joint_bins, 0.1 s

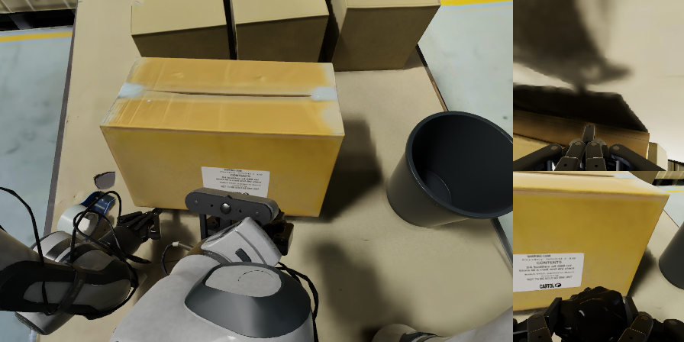R joints 35 -22 30 -146 -36 115 99, 299 -41 302, 57 -40 -72, -37 -91 21, 71. L joints 19 13 -18 -163 -144 129 -14, 413 215 62, 69 -48 -55, 45 87 -20, 0. Camera 138 -9 864, 40 -5 -91, -13 -99 0

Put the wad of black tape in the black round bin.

130 120 120 127 134 126 117 92 128 129 128 129 128 129 128 0
